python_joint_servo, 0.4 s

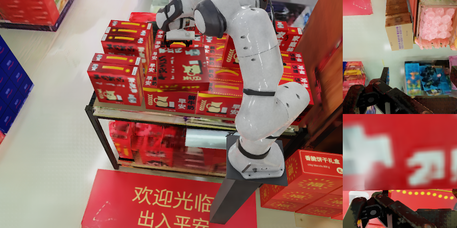R joints -48 39 -12 -99 10 137 14, 350 -842 224, 0 0 -100, 99 15 0, 88. L joints 1 -63 9 -162 6 126 3, 345 325 565, 45 1 -89, 0 100 2, 88. Camera 247 197 1136, 7 -56 -83, -99 -13 0
right.servo_j([-0.839, 0.686, -0.204, -1.723, 0.179, 2.399, 0.250])
right.gripper.move(0.088)
left.servo_j([0.012, -1.101, 0.163, -2.820, 0.113, 2.194, 0.046])
left.gripper.move(0.088)

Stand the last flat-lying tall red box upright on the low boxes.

right.servo_j([-0.793, 0.573, -0.211, -1.926, 0.172, 2.477, 0.273])
right.gripper.move(0.087)
